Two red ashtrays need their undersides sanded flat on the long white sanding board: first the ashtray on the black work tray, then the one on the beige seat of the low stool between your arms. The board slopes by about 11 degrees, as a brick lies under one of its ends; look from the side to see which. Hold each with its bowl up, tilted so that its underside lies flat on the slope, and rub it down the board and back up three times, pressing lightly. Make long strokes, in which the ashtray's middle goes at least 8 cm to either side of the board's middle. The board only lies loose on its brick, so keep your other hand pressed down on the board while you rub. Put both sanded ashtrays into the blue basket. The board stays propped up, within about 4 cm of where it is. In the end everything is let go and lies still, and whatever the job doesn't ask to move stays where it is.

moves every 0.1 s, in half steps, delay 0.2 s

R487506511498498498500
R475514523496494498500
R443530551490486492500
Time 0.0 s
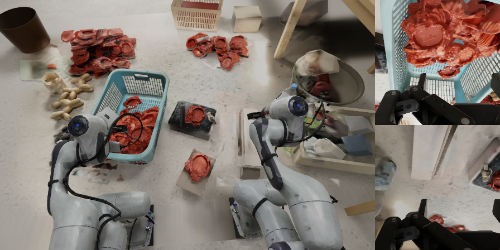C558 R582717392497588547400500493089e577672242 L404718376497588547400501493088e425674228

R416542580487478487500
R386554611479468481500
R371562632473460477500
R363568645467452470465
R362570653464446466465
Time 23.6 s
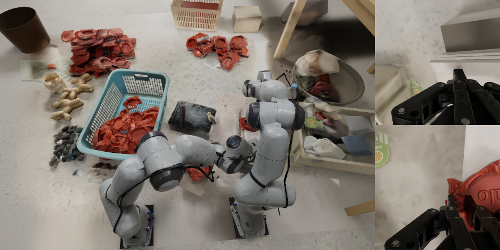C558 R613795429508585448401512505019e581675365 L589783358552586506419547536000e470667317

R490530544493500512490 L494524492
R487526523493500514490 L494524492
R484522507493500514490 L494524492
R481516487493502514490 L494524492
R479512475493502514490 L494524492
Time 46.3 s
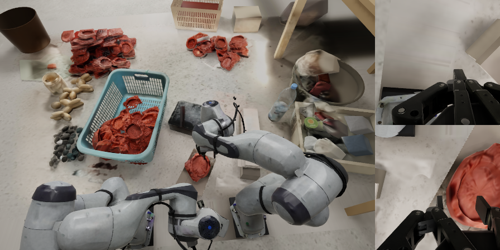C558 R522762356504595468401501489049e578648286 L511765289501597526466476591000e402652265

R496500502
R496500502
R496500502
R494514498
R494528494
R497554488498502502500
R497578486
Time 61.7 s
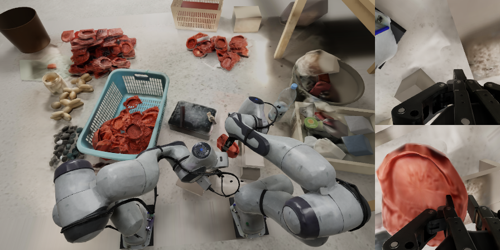C558 R543758367475595479445468423024e586652273 L526762340523597511432508573000e421646280

R557514567471576441490
R565524571469578440490 L518502507498498498500
R570528574469578440490 L533504512498496498500
R584532576471576441490 L577512528492488492500
R596532579471574441490 L616518542489480487500
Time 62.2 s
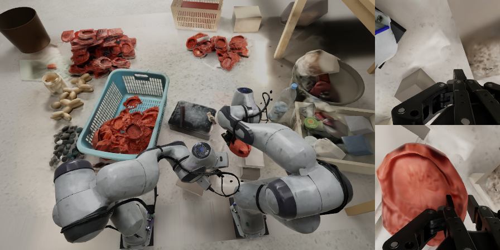C558 R552759376497596472407487465024e576648286 L527762340524597511432509572000e422646281

R607528573476562451490 L661530556481470479500
R611524567480548459490 L691542567473462475500
R610530551485530473490 L707552574469458472500
R606536537491516482490 L713556576467456470500
R581542520495508488490 L713560574469458470500
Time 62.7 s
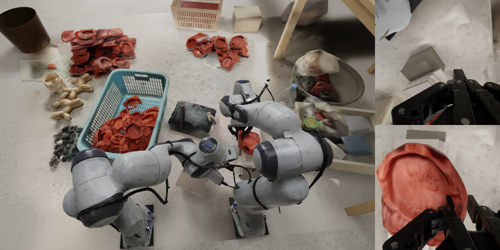C558 R569767387510590458401513504024e572646311 L545761346534593510425521562000e433647291

R558548511498504492490 L709560570471460473500
R534546508500500492490 L682568551475470479500
R522542503500498494490 L655574532481480485500
R518526501500498494490 L613580514486488491500
R518512503502498494490 L580580504492492496500
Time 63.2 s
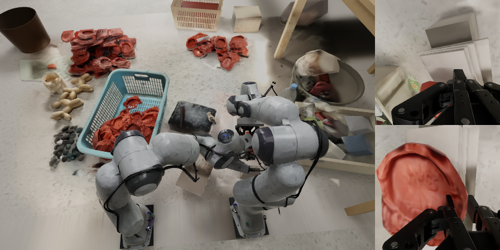C558 R579776389510588453402516510024e574648321 L576769358548588506419541541000e455656311

R518502505502498492490 L552568501494494498500
R518498505502498492490 L534554502496494500500
R518498505502498492490 L524542503
R518498505502498492490 L520536505
R514498505502500494490 L518534505
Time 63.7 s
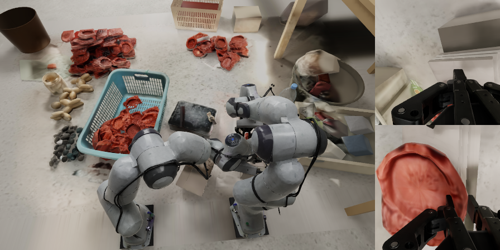C558 R579779389510588453402516509024e574648323 L586780357550587504419545537000e465664318

R508498502 L518536503
L518540503
L518542501
L518538503
L518532503
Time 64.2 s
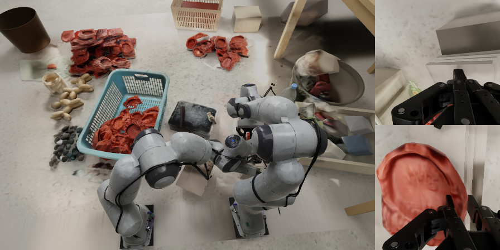C558 R582779389513588454402519509024e574648323 L586782357550587505419545537000e466665318

L516528503
L516528503
L516528503
L516528503
L514528503
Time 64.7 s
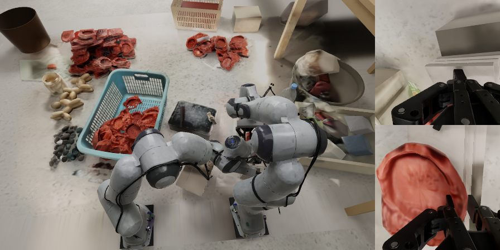C558 R581779389513588454402519509024e574648323 L586783357550586505419545537000e467666319

L510528500
L504526498
L500526496
L496526494
L496524492
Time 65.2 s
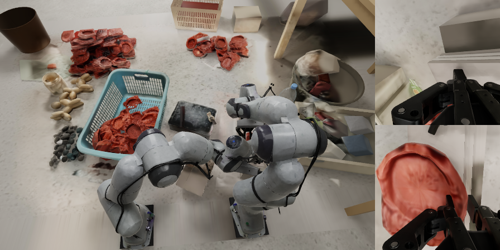C558 R581779389513588454402519509024e574648323 L589783358551586506419546535000e468667320

L494524492
L494524492
L494524492
L494524492
L494524492
L494524492
R500508496 L494524492
R498516496500498498490 L494524492
R498524494 L494524492
R498532496 L494524492
R496532496 L494524492
R496532498 L494524492
R496530502 L494524492
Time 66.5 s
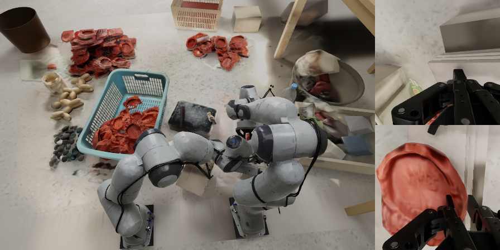C558 R582781388513588455402519509024e574648323 L589783359551586506419546535000e468668320

R496528504 L494524492
R496528504 L494524492
R498528504 L494524492
R498526510 L494524492
R499522516 L494524492
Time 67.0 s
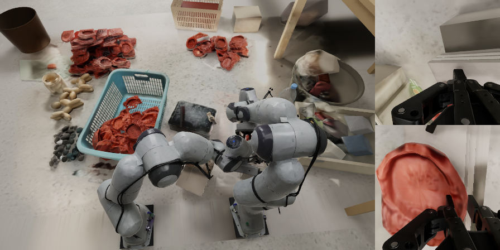C558 R581783387513588455402519508024e574649324 L589783359551586506419546535000e468668320

R501522528 L494524492
R504522536 L494524492
R508524550 L494524492
R509528559 L494524492
R511530567 L494524492
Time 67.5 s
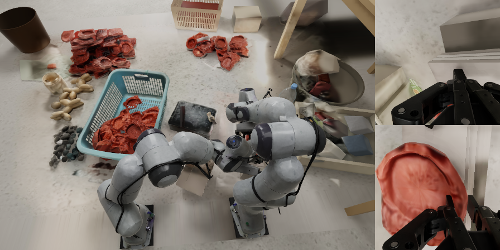C558 R582785389514588455402519508024e574649326 L589783359551586506419546535000e468668320

R513530569 L494524492
R513530569 L494524492
R513530567 L494524492
R513528567 L494524492
R513528565494500500490 L494524492
